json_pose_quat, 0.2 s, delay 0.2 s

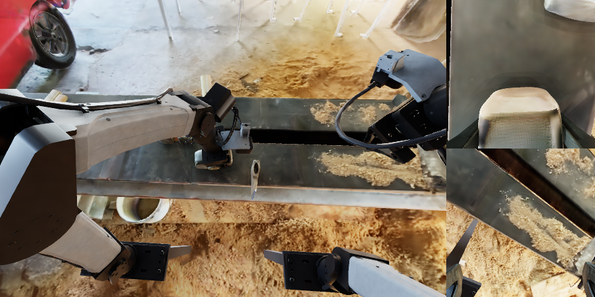R 244 -285 267, 29 -4 -96, 57 -79 21, 98. L 282 18 32, 3 -28 -96, -99 -13 1, 49. Camera 51 -6 549, 45 4 -89, 5 -100 -2
{"right": {"position": [0.244, -0.285, 0.267], "rotation": [0.066, 0.938, 0.314, 0.132], "gripper": 0.098}, "left": {"position": [0.282, 0.018, 0.032], "rotation": [0.097, 0.746, -0.651, 0.102], "gripper": 0.049}}

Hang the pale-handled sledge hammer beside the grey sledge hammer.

{"right": {"position": [0.245, -0.285, 0.266]}, "left": {"position": [0.297, 0.015, 0.058], "rotation": [0.078, 0.744, -0.648, 0.143], "gripper": 0.006}}
